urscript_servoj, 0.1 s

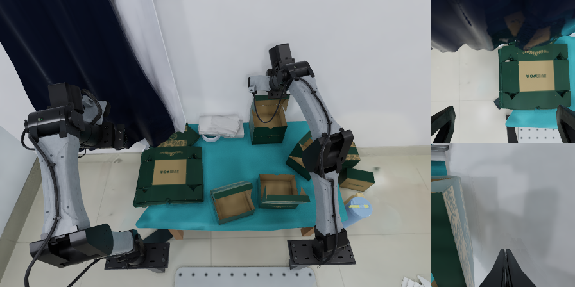R joints 15 133 144 -65 8 -80, 558 -184 239, 61 2 -79, 79 3 61, 2. L joints 13 78 99 -85 7 12, 276 356 318, 45 -2 -89, 0 -100 2, 98. Camera -131 30 903, 55 1 -84, -2 -100 -2
servoj([0.2676, 2.3220, 2.5196, -1.1297, 0.1430, -1.3883]) # right
rq_move(250) # right
servoj([0.2305, 1.3683, 1.7327, -1.4843, 0.1200, 0.2036]) # left
rq_move(0) # left

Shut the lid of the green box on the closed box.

servoj([0.2732, 2.3193, 2.5200, -1.2340, 0.1252, -1.3621]) # right
rq_move(251) # right
